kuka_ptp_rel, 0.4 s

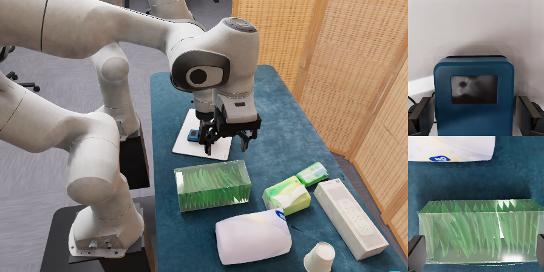R joints 0 -41 0 -155 0 112 46, 320 -248 293, -3 -1 -100, -100 0 3, 85. L joints 18 9 -35 -161 26 167 -69, 333 104 23, 1 1 -100, -33 -95 -1, 63. Camera 163 -773 839, 14 73 -67, 98 -18 1

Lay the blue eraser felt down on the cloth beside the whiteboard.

L: PTP_REL {A1 0.49, A2 0.16, A3 -0.47, A4 0.08, A5 0.05, A6 -0.15, A7 -0.10}
L: GRIP(9.8)
